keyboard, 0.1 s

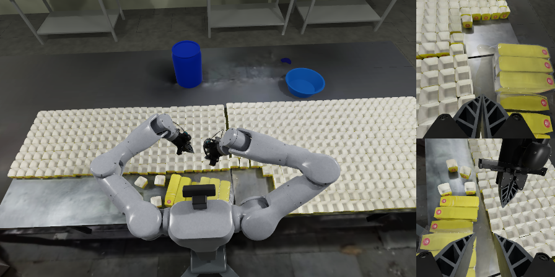R -30 933 515, -52 83 22, 22 -11 97, 22. L -110 1034 590, 56 81 -16, -15 -9 -99, 0. Camera 1304, -2 84 55, 100 2 0

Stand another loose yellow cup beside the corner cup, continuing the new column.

L> a30 f28 s10 q3
